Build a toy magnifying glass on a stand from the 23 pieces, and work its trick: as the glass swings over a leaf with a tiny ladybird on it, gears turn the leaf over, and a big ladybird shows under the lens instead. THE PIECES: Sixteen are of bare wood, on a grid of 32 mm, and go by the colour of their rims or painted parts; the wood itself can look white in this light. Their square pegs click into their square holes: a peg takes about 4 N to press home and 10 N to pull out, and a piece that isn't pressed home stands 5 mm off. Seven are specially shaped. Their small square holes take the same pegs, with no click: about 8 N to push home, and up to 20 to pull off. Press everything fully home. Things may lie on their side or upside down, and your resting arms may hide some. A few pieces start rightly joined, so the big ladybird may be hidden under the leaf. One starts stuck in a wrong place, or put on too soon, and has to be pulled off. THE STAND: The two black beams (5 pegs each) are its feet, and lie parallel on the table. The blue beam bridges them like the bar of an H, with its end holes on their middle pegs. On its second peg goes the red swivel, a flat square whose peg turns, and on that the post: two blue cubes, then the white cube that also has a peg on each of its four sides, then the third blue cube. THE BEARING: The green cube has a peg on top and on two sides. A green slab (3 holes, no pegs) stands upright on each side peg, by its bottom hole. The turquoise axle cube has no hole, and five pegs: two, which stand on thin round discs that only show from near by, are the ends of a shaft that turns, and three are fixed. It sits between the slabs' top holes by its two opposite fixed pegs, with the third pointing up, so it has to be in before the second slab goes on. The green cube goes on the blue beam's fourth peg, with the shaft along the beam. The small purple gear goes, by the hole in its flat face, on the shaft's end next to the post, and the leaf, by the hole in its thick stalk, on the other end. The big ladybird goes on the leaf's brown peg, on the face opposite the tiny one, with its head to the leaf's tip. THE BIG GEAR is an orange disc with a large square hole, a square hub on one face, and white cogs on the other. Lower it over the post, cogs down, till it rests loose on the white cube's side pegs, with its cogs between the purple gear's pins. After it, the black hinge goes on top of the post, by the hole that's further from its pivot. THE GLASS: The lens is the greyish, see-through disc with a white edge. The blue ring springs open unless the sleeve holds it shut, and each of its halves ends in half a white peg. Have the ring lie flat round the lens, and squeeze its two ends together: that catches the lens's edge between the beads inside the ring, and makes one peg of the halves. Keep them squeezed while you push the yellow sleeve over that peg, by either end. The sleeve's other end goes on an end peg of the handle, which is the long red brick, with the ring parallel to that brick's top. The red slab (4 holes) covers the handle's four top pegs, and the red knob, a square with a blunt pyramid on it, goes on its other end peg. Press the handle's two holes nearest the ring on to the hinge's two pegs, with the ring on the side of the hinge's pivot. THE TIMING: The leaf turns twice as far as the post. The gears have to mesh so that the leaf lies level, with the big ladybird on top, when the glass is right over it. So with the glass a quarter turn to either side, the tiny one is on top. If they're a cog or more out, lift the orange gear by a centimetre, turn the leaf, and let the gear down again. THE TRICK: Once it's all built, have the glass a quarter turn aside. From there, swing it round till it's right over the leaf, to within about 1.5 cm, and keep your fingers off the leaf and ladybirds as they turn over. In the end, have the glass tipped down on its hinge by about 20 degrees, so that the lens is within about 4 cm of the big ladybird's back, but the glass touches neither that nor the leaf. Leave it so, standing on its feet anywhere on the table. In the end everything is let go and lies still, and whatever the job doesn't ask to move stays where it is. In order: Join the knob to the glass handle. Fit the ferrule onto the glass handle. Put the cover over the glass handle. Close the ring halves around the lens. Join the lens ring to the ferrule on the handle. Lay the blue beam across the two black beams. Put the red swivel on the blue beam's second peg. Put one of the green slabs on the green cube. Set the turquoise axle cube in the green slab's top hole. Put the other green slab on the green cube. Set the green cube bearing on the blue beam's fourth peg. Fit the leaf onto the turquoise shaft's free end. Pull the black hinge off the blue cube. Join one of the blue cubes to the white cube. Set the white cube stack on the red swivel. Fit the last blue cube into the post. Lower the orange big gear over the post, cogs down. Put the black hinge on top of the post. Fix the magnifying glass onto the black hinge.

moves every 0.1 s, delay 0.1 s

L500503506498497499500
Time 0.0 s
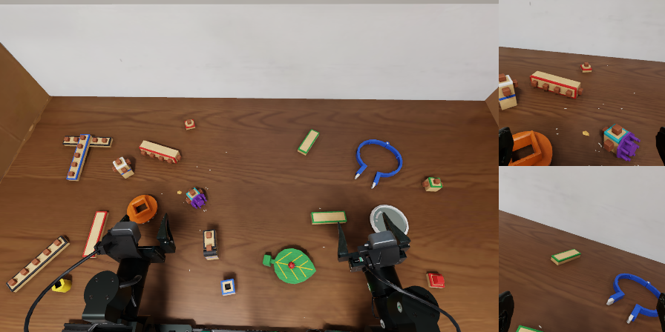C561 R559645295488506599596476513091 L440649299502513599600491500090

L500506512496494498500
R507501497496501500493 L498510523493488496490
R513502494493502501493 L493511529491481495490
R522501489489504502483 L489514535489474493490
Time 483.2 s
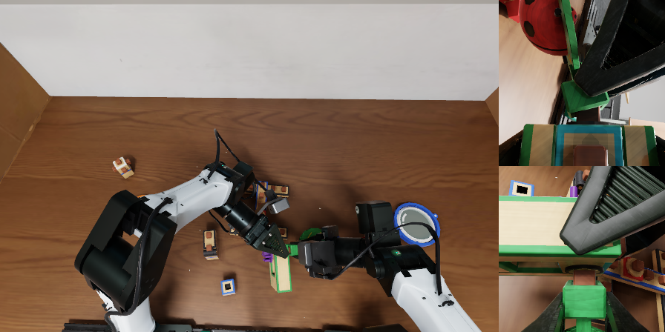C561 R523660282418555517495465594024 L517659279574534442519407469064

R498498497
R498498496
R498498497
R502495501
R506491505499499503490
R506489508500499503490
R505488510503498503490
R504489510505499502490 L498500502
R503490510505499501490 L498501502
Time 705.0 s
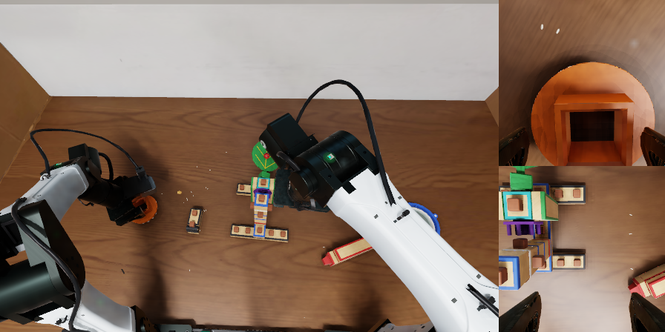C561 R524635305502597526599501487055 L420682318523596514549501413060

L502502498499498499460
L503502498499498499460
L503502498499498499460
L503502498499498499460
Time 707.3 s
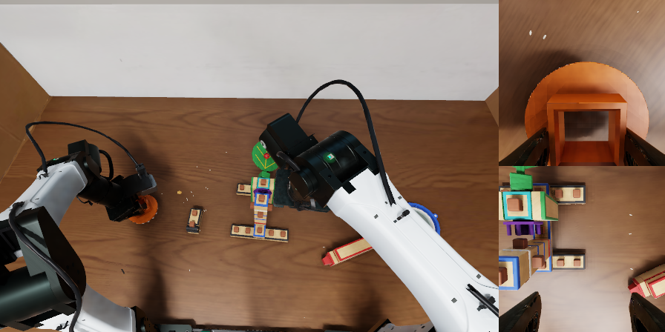C561 R524635305503597526599501487055 L422678315524597510552496415044

R495504494512492495514 L539433508508484502490
R496501493517490494512 L541435506508481501490
R498497491521488491513 L543438505507479501490
R500497492523487489508 L544439503507478500490
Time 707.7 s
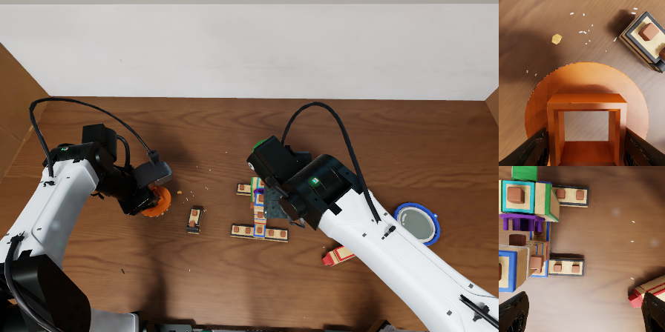C561 R521641302506593535600495495073 L438660314521597515560499420044

R500499493525486487500 L545441503506477500490
R501500493525486486500 L545442502506475499490
R502499494526486485500 L547447503506474499490
R502498494526486485500 L548452502505473500490
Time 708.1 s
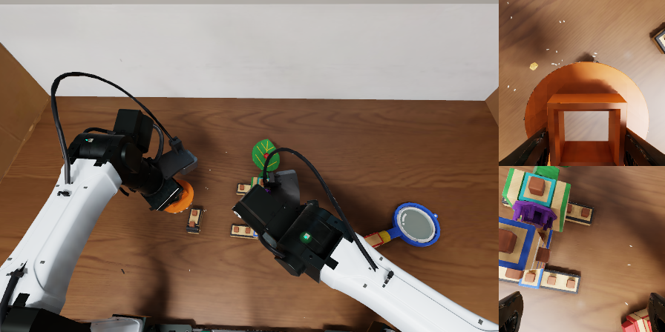C561 R518645299509582557598483509079 L456647312518597517572499431044

R502497494526487485500 L549454501505473499490
R502497494526487485500 L549456502505472499490
R502497494526487485500 L550462502504471499490
R502497493526487484500 L552466502504470499490
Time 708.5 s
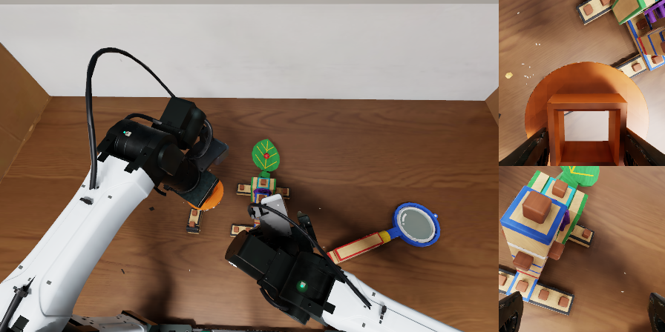C561 R516648296507563577593468518079 L476636309514597520584499445044

R503496493525487483500 L553469502504470499490
R503496493525488483500 L553471502505469499490
R504496493522490483500 L548478504506471498490
R505497494518492482500 L543483505506473498490
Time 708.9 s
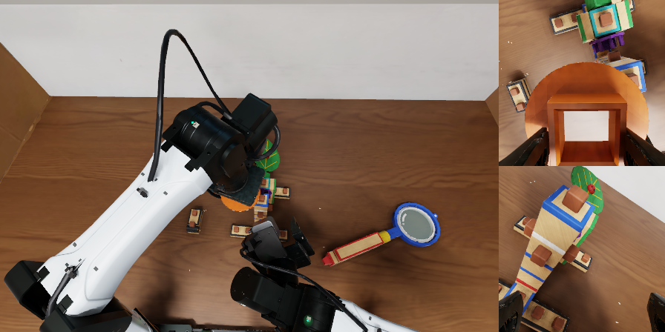C561 R513651293499541591587455521079 L496630306508598520594499465044

R505496495514494484500 L524495505506479498490
R504495496511495487500 L510504505507485498490
R504495498507497490500 L499511507506490499490
R504494500504499493500 L494514504503494502490
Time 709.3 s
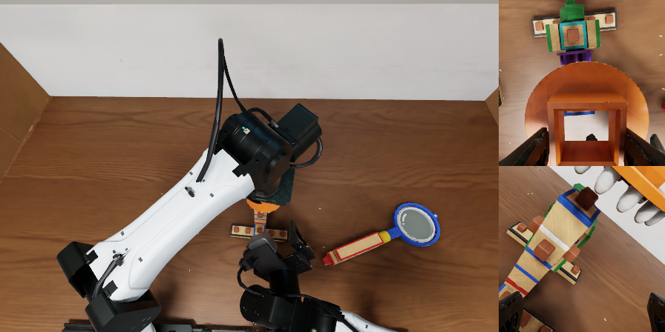C561 R514652292496528596579442520079 L507634306505597523598499482044

R503494500502500496500 L494501503504496500490
R501493500 L495491503505498499490
R501494500 L495486504506499499490
R500493500 L495485504506499499490
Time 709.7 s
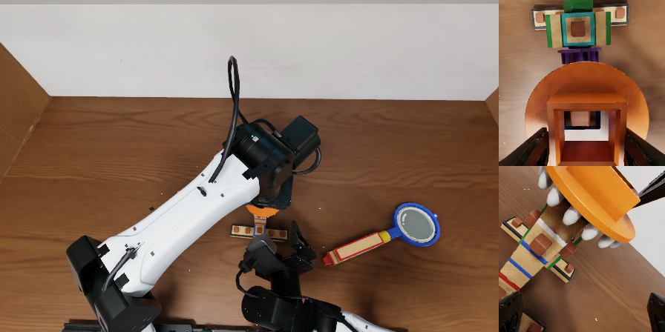C561 R515652291498527596576438519079 L506640306502598521599501485044

R500493500 L495485504506499499490
R500493500 L495484504506499499490
R500493500 L495484503506499499490
R500493500 L496485503506499499490
R500493500 L496485503506499498490
R500494500 L495485503505500498490
R499496500 L495484503505500499490
